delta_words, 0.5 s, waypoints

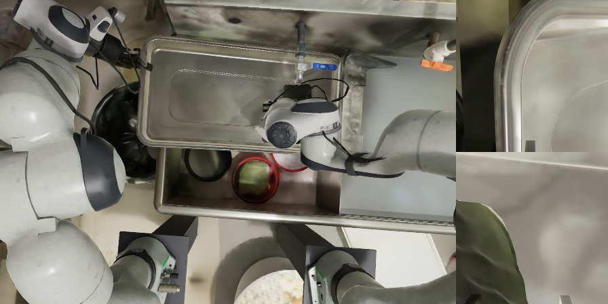R 192 972 226, 19 88 43, -98 18 5, 55. L -263 895 319, 58 81 -11, 81 -58 -4, 16. Camera 1222, 0 100 5, 100 0 0

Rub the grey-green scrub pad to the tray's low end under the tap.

R right 34 down 3 near 14 tipaway 1 tipleft 1 open 1 L tipright 1 close 16
